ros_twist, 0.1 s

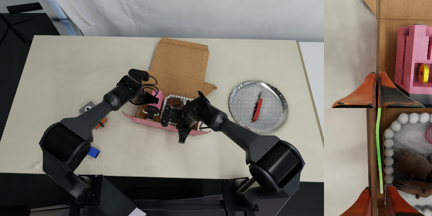R 235 -70 85, 3 14 -99, 98 -20 0, 17. L 349 98 81, 23 -4 -97, -20 -98 0, 3. Camera -5 -2 885, 37 1 -93, 2 -100 0

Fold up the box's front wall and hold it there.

right_twist: {linear: {x: -0.018, y: 0.003, z: -0.003}, angular: {x: 0.02, y: 0.02, z: -0.07}}
right_gripper: {position: 0.000}
left_twist: {linear: {x: 0.000, y: 0.000, z: 0.000}, angular: {x: 0.00, y: 0.00, z: 0.00}}
left_gripper: {position: 0.000}
